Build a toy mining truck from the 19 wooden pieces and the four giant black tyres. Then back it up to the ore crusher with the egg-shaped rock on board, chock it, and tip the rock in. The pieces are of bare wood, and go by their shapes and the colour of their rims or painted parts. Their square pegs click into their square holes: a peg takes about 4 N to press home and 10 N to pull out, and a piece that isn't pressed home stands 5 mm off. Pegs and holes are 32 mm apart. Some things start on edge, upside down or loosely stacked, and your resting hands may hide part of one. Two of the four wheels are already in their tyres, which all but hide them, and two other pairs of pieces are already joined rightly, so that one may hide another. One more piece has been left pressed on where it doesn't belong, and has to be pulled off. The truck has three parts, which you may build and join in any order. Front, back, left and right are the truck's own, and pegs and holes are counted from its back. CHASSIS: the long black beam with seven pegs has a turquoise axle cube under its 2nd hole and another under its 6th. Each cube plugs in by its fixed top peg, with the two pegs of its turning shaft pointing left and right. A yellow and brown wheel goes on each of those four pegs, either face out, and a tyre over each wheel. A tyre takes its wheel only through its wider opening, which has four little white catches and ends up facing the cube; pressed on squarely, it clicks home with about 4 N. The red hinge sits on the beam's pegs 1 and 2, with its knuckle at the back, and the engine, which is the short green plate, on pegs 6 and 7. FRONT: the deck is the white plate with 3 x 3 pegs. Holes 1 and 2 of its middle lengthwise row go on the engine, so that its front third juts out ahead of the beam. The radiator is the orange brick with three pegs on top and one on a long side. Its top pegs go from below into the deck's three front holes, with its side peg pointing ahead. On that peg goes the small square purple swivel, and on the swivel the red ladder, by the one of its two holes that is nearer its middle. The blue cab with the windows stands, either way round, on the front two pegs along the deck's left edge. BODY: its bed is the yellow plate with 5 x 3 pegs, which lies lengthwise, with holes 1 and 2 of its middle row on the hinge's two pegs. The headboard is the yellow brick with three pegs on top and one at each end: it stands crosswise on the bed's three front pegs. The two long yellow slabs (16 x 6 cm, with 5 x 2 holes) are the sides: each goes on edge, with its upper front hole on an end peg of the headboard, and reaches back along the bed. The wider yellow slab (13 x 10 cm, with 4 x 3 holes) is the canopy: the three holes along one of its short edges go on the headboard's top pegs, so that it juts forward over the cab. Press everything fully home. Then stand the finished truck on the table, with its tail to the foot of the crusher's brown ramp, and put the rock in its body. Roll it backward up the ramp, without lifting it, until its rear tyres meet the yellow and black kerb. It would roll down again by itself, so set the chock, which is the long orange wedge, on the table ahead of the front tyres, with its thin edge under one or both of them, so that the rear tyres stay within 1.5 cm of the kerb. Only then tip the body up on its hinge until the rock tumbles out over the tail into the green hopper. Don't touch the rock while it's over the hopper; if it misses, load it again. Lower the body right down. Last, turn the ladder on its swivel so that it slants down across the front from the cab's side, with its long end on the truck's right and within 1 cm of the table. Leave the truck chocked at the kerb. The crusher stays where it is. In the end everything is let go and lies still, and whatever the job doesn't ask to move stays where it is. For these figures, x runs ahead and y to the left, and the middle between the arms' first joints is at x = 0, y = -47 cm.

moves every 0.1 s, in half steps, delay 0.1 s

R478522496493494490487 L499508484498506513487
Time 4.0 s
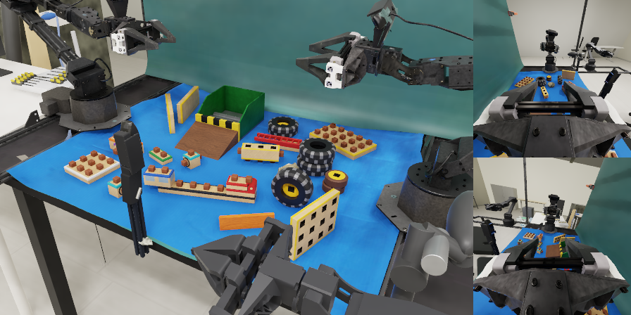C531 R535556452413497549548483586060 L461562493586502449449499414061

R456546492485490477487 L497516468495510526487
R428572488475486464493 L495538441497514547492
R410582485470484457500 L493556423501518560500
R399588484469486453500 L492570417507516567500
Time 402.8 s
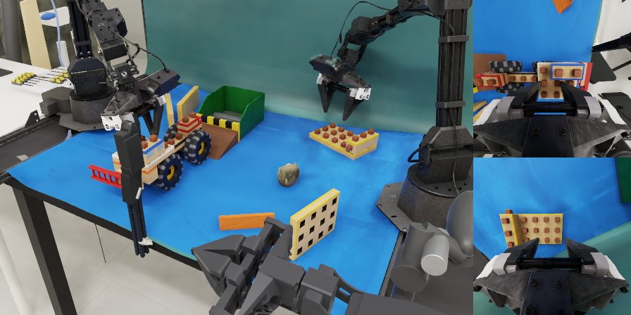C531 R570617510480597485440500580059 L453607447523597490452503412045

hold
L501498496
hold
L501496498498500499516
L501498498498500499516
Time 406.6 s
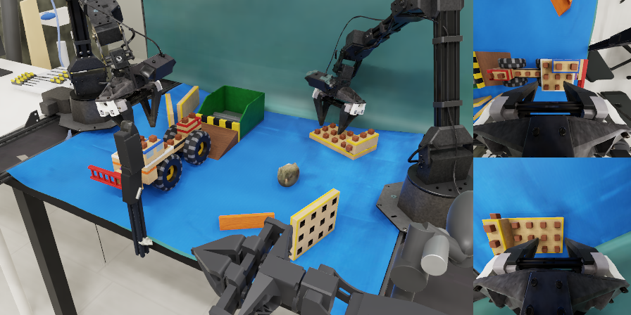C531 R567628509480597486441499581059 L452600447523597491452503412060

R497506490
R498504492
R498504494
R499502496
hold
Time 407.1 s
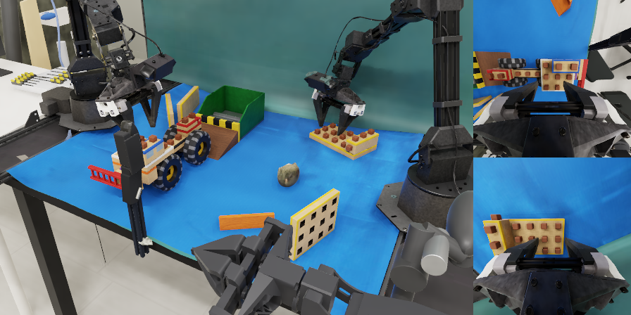C531 R567628508480597485440500580059 L452600447523597491452503412060

hold
hold
R500500500501500502460
R500500500501500502460
R502500499500500500460
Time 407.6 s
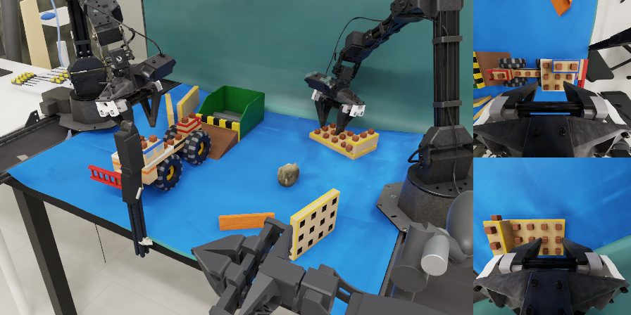C531 R567628508479597485440500580045 L452600447523597491452503412060

R502500501500500500460
R502500501500500500460
hold
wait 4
R498470499 L502494529505510503473
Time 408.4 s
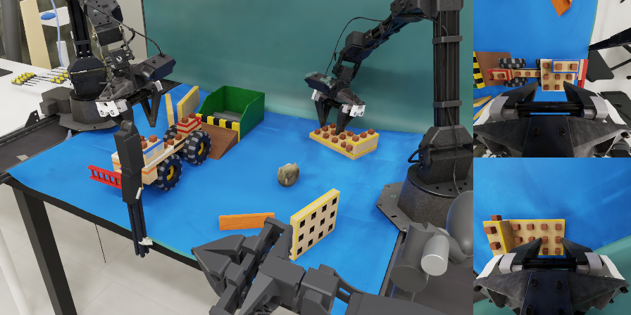C531 R567628508479597485440500580045 L451600448523597491451503413054

R495442497500502500490 L507486557509520503473
R452426485502520501490 L514488602512534507484
R409420475506538500490 L519494634517540509500
R375428460507542502490 L520506649520542511500
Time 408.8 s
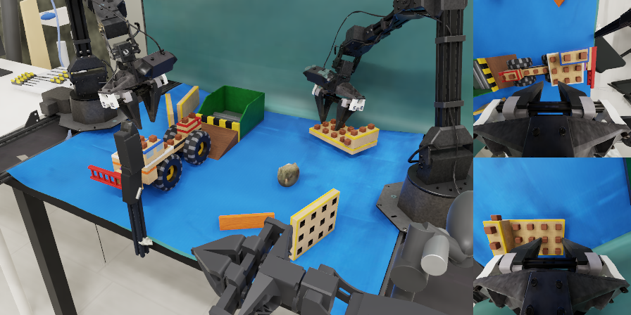C531 R558620504478597487453502588045 L454598464518598495430509429033

R366436450505544503490 L515510648521544513500
R368438450503546503490 L513516647521544513500
R371436453505548503490 L511518647521544513500
R371436453506546505490 L511520647521544513500
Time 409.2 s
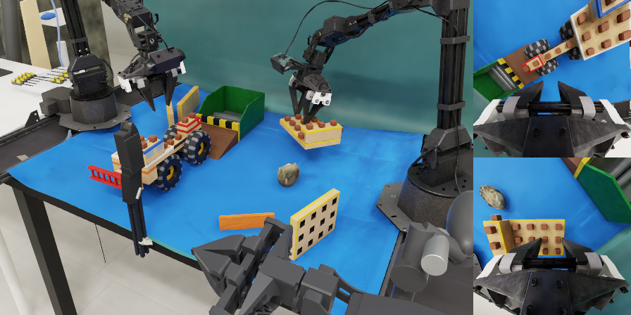C531 R539613495477597491478503598045 L457600486512599502413512453033

R368432458508546506490 L508524646521544513500
R367428461508546506490 L510526645521544513500
R365426461508546506490 L508528644521544513500
R365426459508546506490 L508532644521544513500
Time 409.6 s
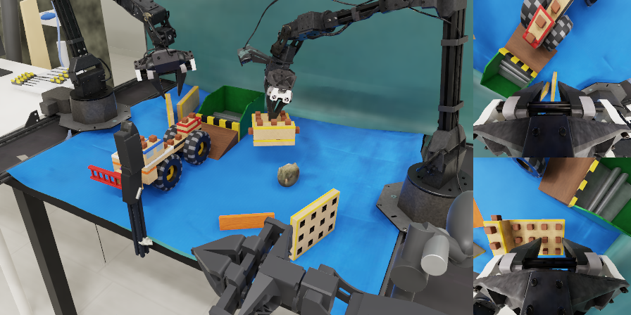C531 R514603485476597501513502599045 L460603514508599513401510489033

R364434457507546504490 L507534642521544513500
R366438457506544505490 L507538642521542513500
R366438457506544505490 L507542640521542513500
R392446468506536505490 L501544608514530512500
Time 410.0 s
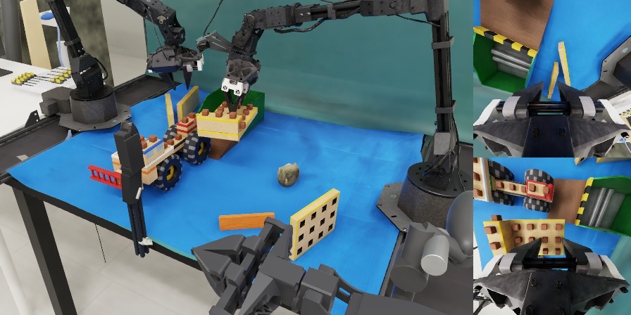C531 R494596477478597508538500593045 L463607535509597523401505517033

R420456478506526505490 L495544575509520510500
R455468495506514505490 L490532536504510507500
R477474507506508507490 L488522514502504506500
R488476510504504507490 L487514506
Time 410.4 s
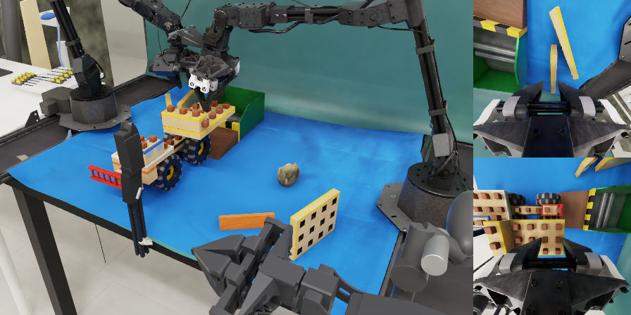C531 R485594473480597512547499588045 L464611544509596526403502526033

R490476507504502507490 L487514504500498506500
R488476508504502507490 L487514504500498506500
R488476508504502507490 L487514504500498506500
R491482505504502505490 L489510503
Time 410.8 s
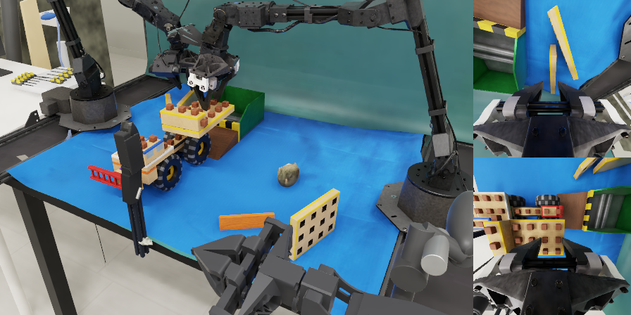C531 R485592474479597513547499588045 L463612544508596526403500526033

R495488504 L492506502
R499492502 L496502501
R499494502
hold
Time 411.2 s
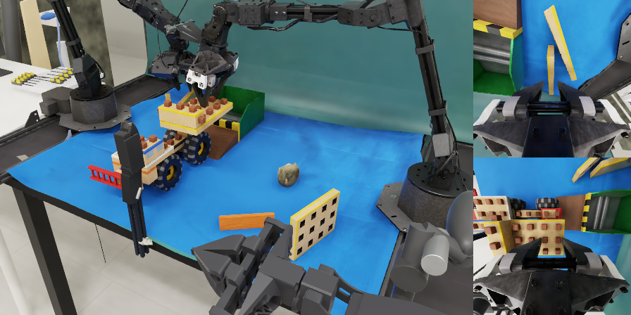C531 R484591474478597514548498588045 L463613544507596526403500526033

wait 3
R492502507
R481506514
R466516521
R461524524498502499490
R472520519
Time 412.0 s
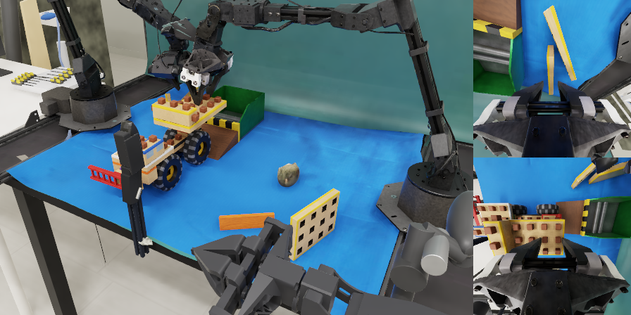C531 R478592478477596514548499588045 L463613544506596526403500526033

R478520517
R478516517
R478518517
R481516514
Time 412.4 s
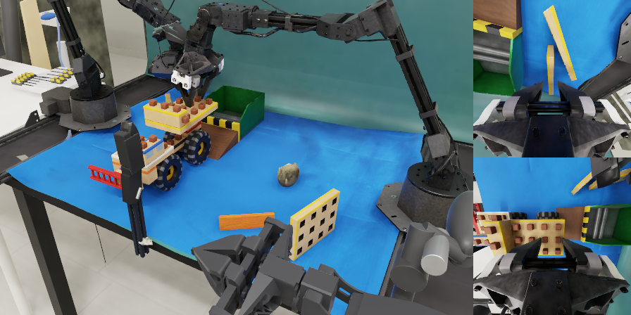C531 R474594480477596514548499588045 L463613544506596526403500526033

R487516512
R489514512
R491514511
R494512508
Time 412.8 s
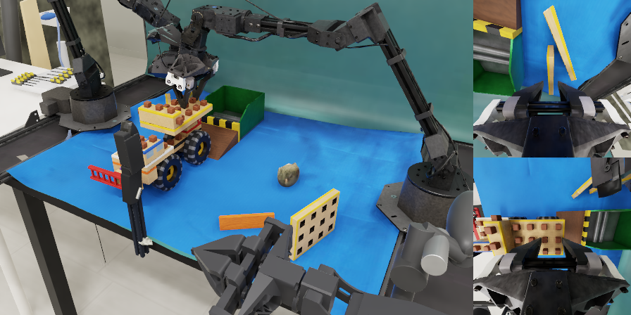C531 R471595481477596514548499588045 L463613544506596526403500526033

R499512504
R501510504
R503510503
R503510503
R503512503
R503512503
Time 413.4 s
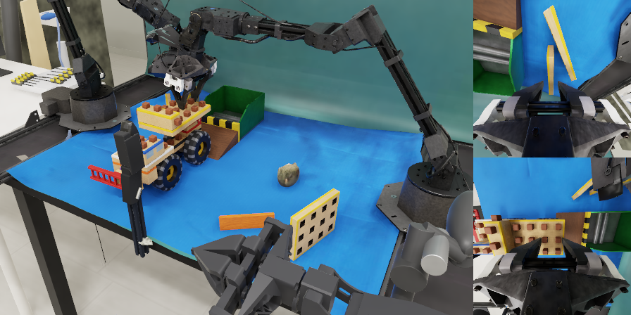C531 R471596482477596514548499588045 L463613544506596526403500526033

R503514503
R505514503
R505514503
R506514500
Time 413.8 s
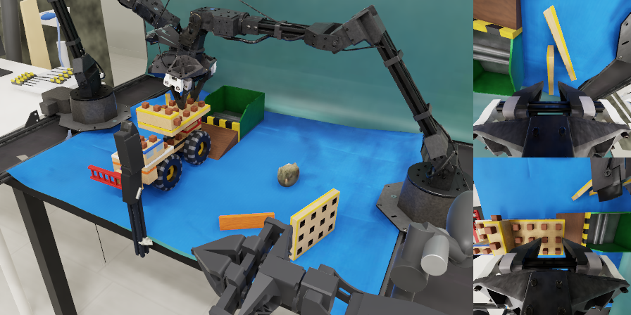C531 R470596482476596514548499587045 L463613544506596526403500526033

R506512500
R504512501
R504508501
R502506501
R502504499
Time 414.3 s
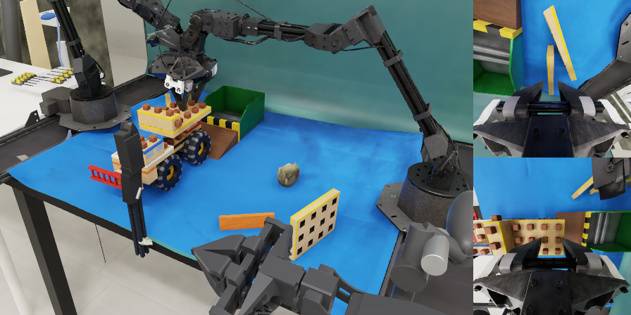C531 R471597482477596514549499587045 L463613544506596526403500526033

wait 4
R499502498
R499506496
R499506496
R497502497
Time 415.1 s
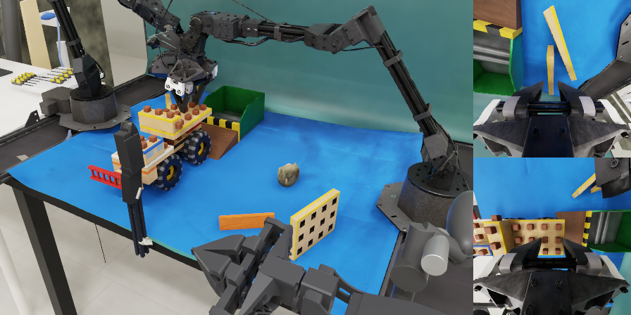C531 R471599482478597513549499587045 L463613544506596526403500526033

R497500497
R497502497
hold
R499502498
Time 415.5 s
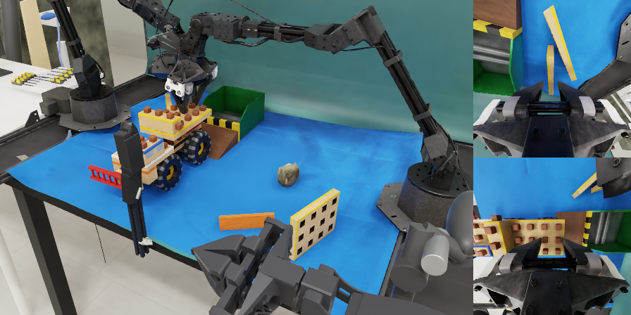C531 R471599482477596514549499587045 L463613544506596526403500526033

R501504498
R501504498
hold
R499496498
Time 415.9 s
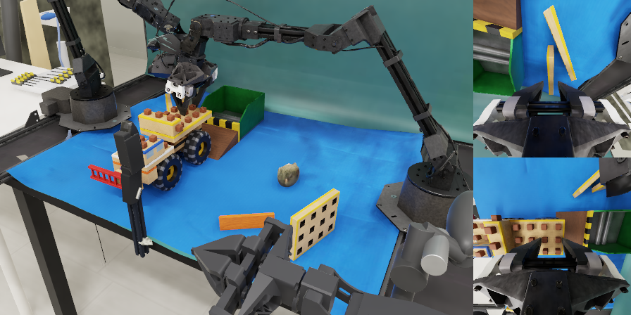C531 R471600482478597514549499587045 L463613544506596526403500526033

R499496498
R499496498
R501496498
hold
R499496498
R499496498
R499496498
R500496500
R500496500
R500496500
hold
R501506502
R499514502
R501520502
R501526502
R501530504
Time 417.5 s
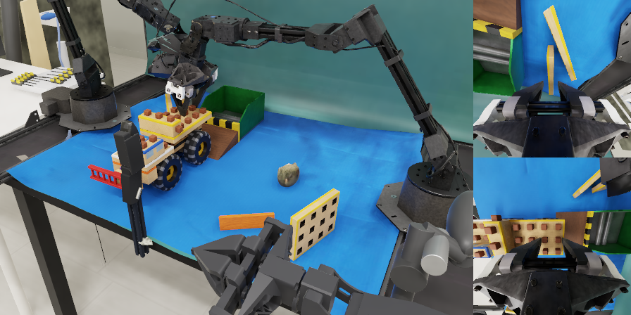C531 R471601482476596514549499587045 L463613544506596526403500526033

R501536504498500499490
R501534504
R501528502
R501526502
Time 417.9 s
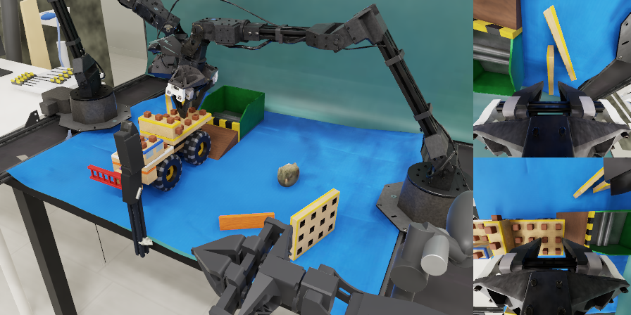C531 R471602482476596514549500587045 L463613544506596526403500526033

R501526502
R501510504
R501496504
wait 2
R497506503
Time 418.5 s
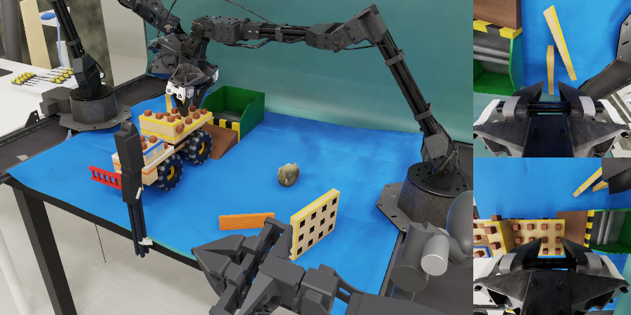C531 R471601482477596513549500587045 L463613544506596526403500526033

R497506505
R497506503
R499506504
R499502504
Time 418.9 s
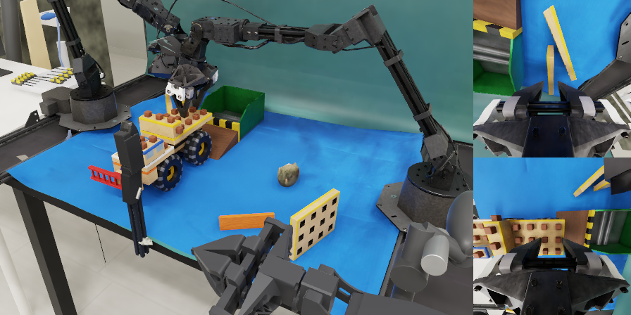C531 R471601482477597513549500587045 L463613544506596526403500526033

hold
hold
hold
R501502502500502500516
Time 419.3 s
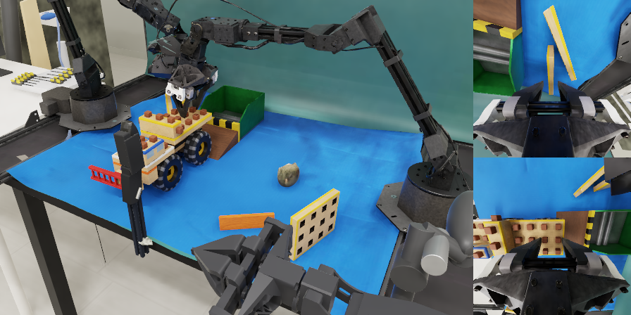C531 R471601482477597513548500587046 L463613544506596526403500526033

R501502502500502500516
R498502501500500500513
R500502500
hold
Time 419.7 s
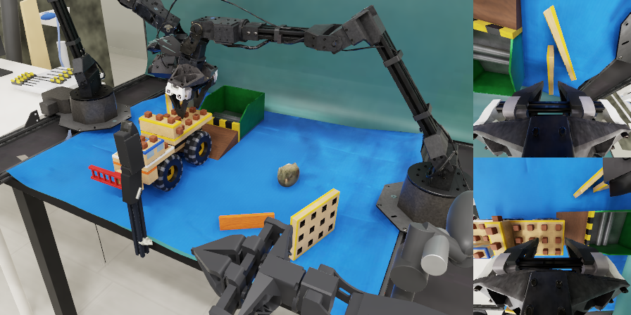C531 R471601482477596513548500587060 L463613544506596526403500526033

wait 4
R508472493
R516442489
R512442492
R505448496
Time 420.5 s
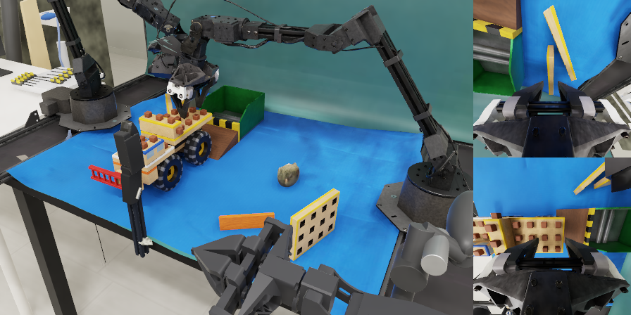C531 R473599481480597512549500587060 L463613544506596526403500526033

R499462498502500506500
R499468498502500506500
R500470500502500506500
R500470500504500505500
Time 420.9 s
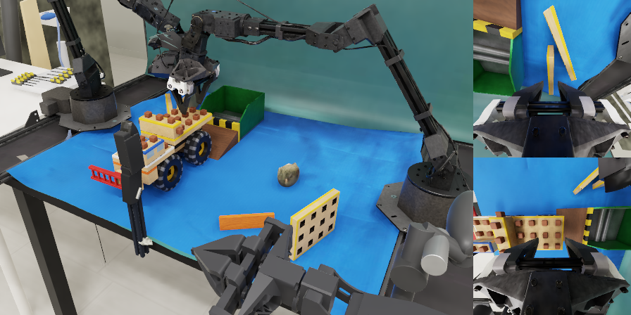C531 R473597481479597512549500587060 L463613544506596526403500526033

R499476498
R500486500
R500494500
R500496500
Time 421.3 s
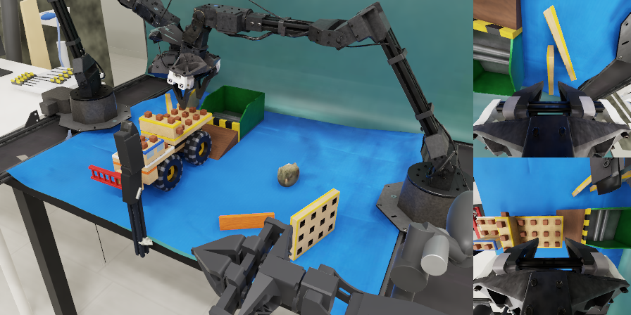C531 R473594481477597513549500587060 L463613544506596526403500526033

hold
hold
hold
hold
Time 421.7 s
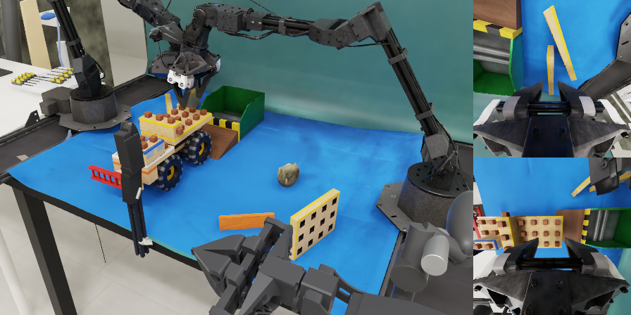C531 R473594481477597513549500587060 L463613544506596526403500526033

hold
L501514504
L502526506
L499536511
L498536513
L497532511
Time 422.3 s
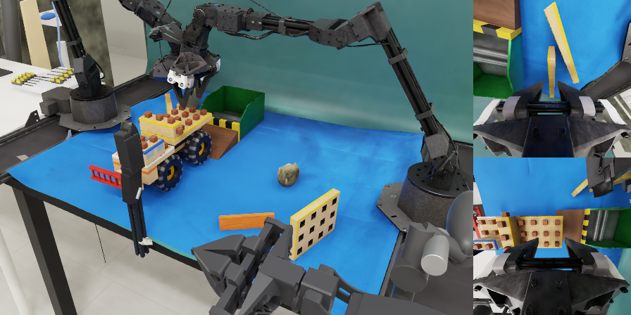C531 R473594481477597513549500587060 L464617545507596526404500526033

L496522507
L495518506
L493520506
L494520508
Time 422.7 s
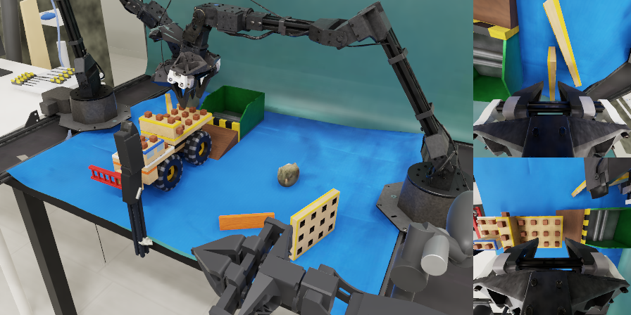C531 R473594481477597513549500587060 L464620546507596526404500527033

L494520508
L496518507
L495518506
L495512504
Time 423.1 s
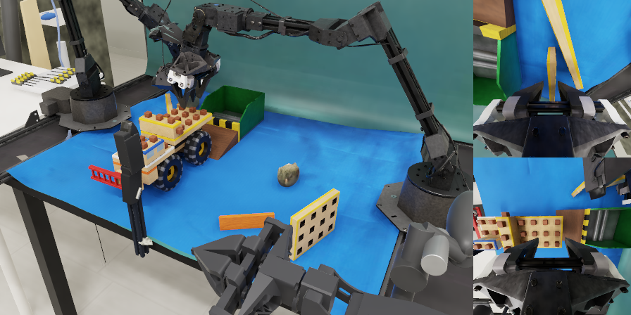C531 R473594481477596513549500587060 L464622547507596526404500527033

L492508502
L492506502
L492506502
L493504504
L493504504
L494504502
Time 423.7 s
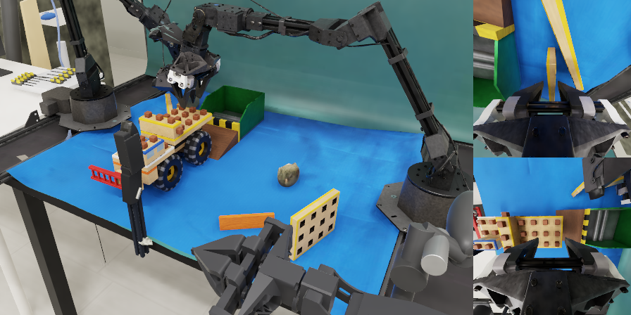C531 R473594481477596513549500587060 L464623547507596526403500526033

hold
hold
hold
hold
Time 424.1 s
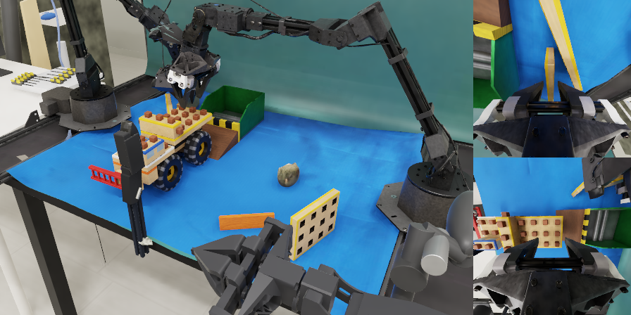C531 R473594481477596513549500587060 L463624547506596526403499526033

L502498499498500499468
L500500500498500501468
L500500500500500500482
L501500502500500500486
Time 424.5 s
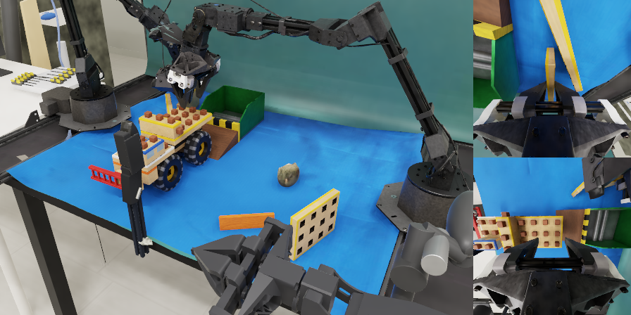C531 R473594481477597513549500587060 L463624547506596526403500525015

L501500502500500500486
L500500500500500500486
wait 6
R502496493502498506460 L500470500
R505490488506498513460 L501440498
R506484477511496522460 L506396484
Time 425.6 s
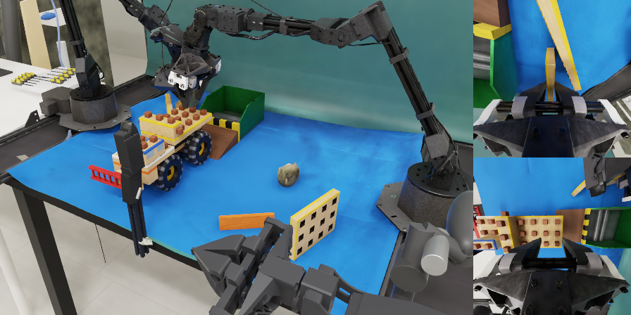C531 R474594480475596514548500587027 L462620547505596526403498525015

R507486469512494528474 L506370471
R509492462516492531488 L511370440498506494490
R511498461516492533500 L519378417499510496490
R511502461517492535500 L525396394499512496490
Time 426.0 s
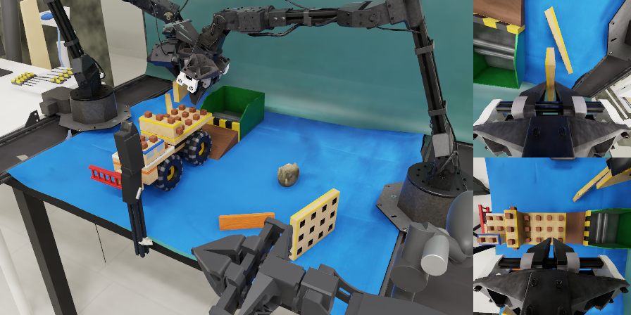C531 R476592475458588521546501589000 L463600540505596526403498526015

R512506463517492535500 L528408383499512496490
R512508463517492535500 L531420374499512496490
R513510461517492535500 L530428370499512498490
R513512461516492533500 L531432366499512498490
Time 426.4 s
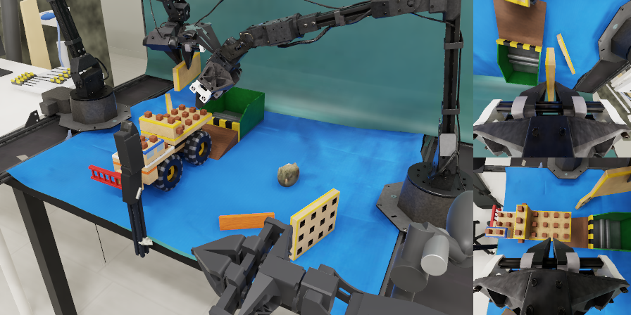C531 R479592469439574527542502591000 L468587521507596526405499531015

R513514461514492533500 L528434364499514498490
R514516462514492533500 L528438364499514496490
R514516462514492533500 L528440362499514496490
R516518462514494531500 L527444360499512496490
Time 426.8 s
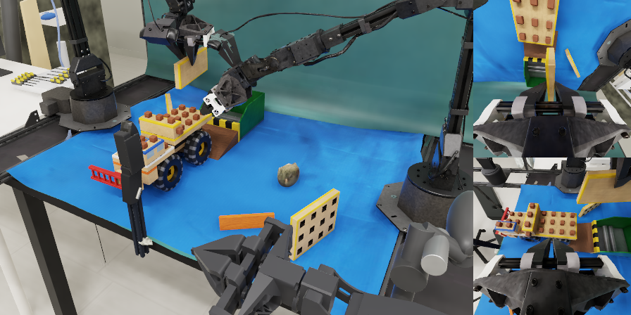C531 R483593462422554531538501593000 L474576495509596526408498539015

R518520461514492531500 L526446358499512496490
R517522459513492529500 L524452357499512496490
R517522459513492529500 L524456357497512497490
R519526459511492528500 L519480367497512497490
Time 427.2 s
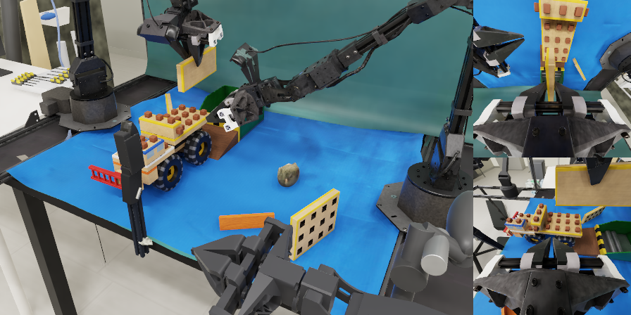C531 R486594456413537531534501594000 L479571474510596526410497544015

R519528459510492526500 L516504380497512497490
R519538459511492522500 L511550417496508495490
R521546458510492520500 L502582449496504495490
R521550458508492520500 L499608475496502495490
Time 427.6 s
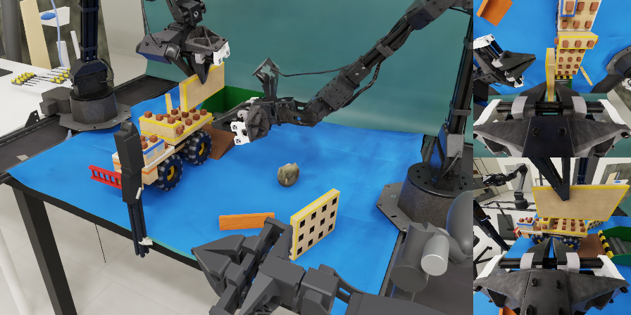C531 R489595448405515528529500596000 L482583459512596526412497548015

R523554460508492519500 L496622487
R518554470505494511500 L493596490
R514552477503496503500 L493566490
R511546486 L493526490
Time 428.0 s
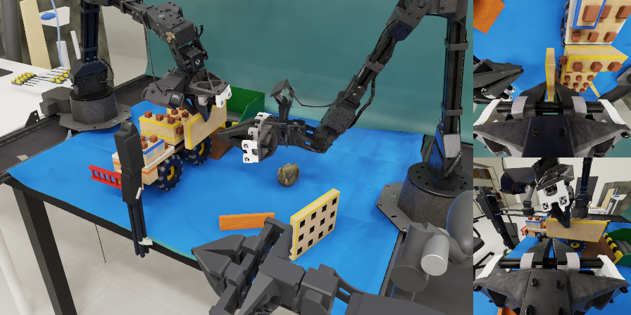C531 R492599444404505526526500597000 L482600459512596526412497548015

R508538491500498494500 L493502490
R505532496500500494500 L493490490
R505532496500500492500 L493488490
R505532496500500492500 L493486490
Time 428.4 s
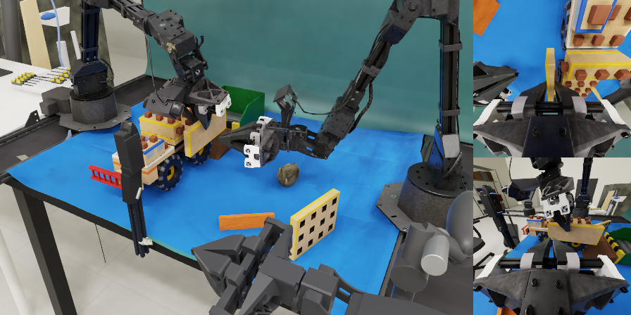C531 R492600444404504526526500597000 L482603459512596526412498548015

R505532494500498492500 L495486491
R503524497498498494500 L496488493
R501514498 L499488496
R502506499 L501488498
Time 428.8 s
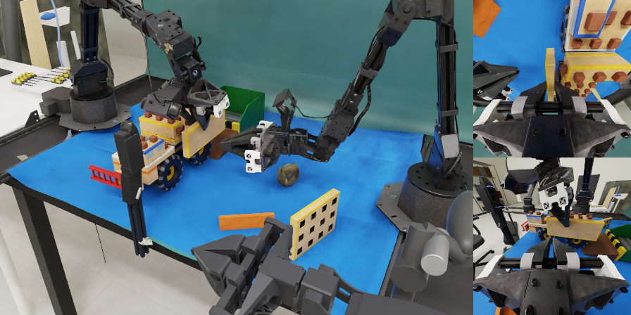C531 R493603443403507525525499597000 L481602458512596526413498549015

L502490499
L500494500
hold
hold
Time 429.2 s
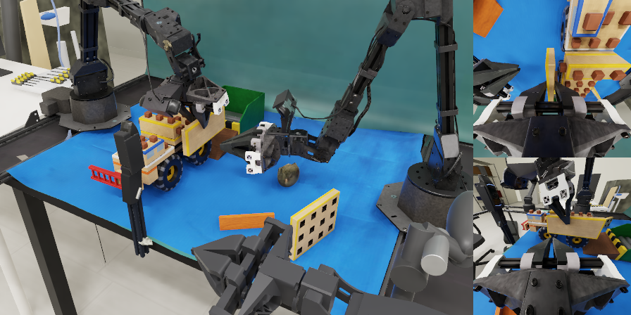C531 R493603443403507525525499597000 L481601458513596525413499549015

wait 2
L500498500
L496498499498500501490
L496498501
L494498502
L495502504
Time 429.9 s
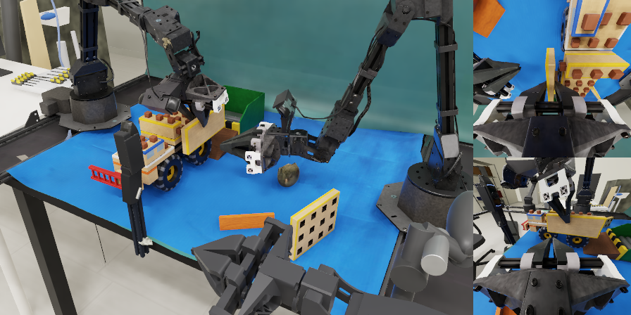C531 R493603443403507525525500597000 L481600458513596524413500549015

L493504504
L492504502
L493504504
L494504502
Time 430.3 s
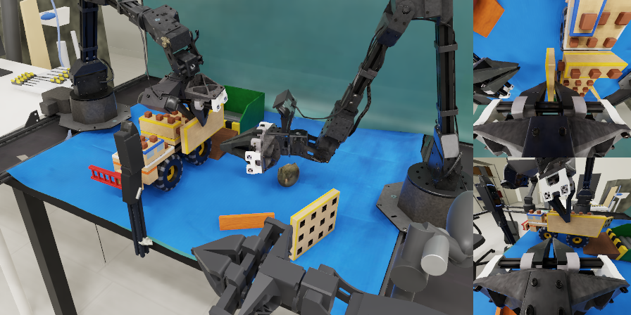C531 R493603443403507525525500597000 L481600458513596524413500549015

L494502502
L494504502
L496504501
hold
